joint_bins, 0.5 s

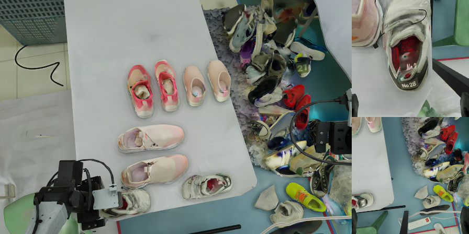R joints -12 77 98 -84 -6 -10, 276 -352 419, 47 0 -88, -1 -100 -1, 98. L joints -3 74 34 -49 17 80, 175 253 139, 0 -29 -96, -99 -12 3, 95. Camera 98 32 1052, 35 -3 -93, -7 -100 0

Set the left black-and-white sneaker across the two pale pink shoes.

128 128 128 128 128 128 255 127 127 128 128 127 128 250
